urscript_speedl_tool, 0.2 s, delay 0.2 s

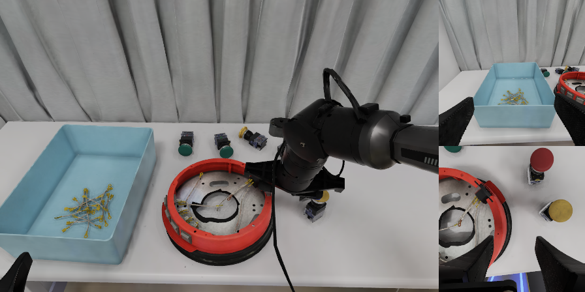R 122 432 363, 2 94 33, 98 5 -19, 53. L -302 358 185, 3 13 99, 100 1 -3, 101. Camera 552, 0 66 75, 100 1 0

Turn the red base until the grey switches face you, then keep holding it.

speedl(in_tool([-0.032, -0.021, 0.021, -0.10, 0.10, 0.16]), a=5) # right
rq_move(141) # right
speedl(in_tool([0.000, 0.000, 0.000, 0.00, 0.00, 0.00]), a=5) # left
rq_move(0) # left
